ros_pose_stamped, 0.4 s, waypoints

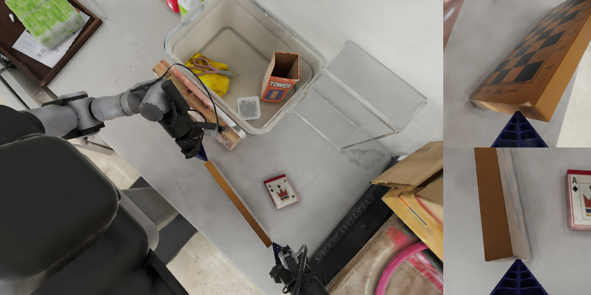R 212 -437 146, 15 64 -76, 94 -32 -9, 0. L 268 -73 144, -8 -72 -69, -71 -44 55, 0. Camera 249 -168 1019, 10 9 -99, 68 -74 0
right_pose: {position: {x: 0.2125, y: -0.4367, z: 0.1455}, orientation: {x: -0.771, y: -0.533, z: -0.258, w: 0.236}}
right_gripper: {position: 0.0000}
left_pose: {position: {x: 0.2676, y: -0.0733, z: 0.1442}, orientation: {x: 0.842, y: -0.368, z: 0.120, w: 0.376}}
left_gripper: {position: 0.0000}

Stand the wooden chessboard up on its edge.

right_pose: {position: {x: 0.2236, y: -0.4286, z: 0.1474}, orientation: {x: -0.772, y: -0.522, z: -0.248, w: 0.266}}
left_pose: {position: {x: 0.2750, y: -0.0817, z: 0.1488}, orientation: {x: 0.842, y: -0.358, z: 0.093, w: 0.392}}
